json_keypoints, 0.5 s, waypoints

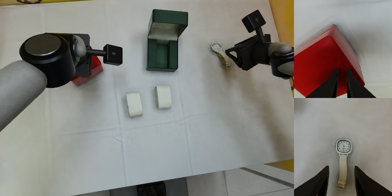R 454 -251 85, 45 21 -87, 41 -91 0, 36. L 436 212 97, 0 0 -100, -99 10 0, 12. Camera 262 121 627, 12 -14 -98, -12 -98 13
{"right": {"points": [399.5, -275.7, 189.2, 442.5, -225.3, 85.3, 465.4, -276.1, 85.1]}, "left": {"points": [436.0, 211.6, 217.0, 419.8, 213.4, 97.0, 451.7, 210.1, 97.0]}}

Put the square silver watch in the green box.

{"right": {"points": [396.4, -282.8, 125.5, 446.6, -227.0, 27.8, 470.8, -278.0, 27.4]}, "left": {"points": [436.3, 212.1, 217.4, 420.4, 214.0, 97.5, 451.9, 210.9, 97.4]}}
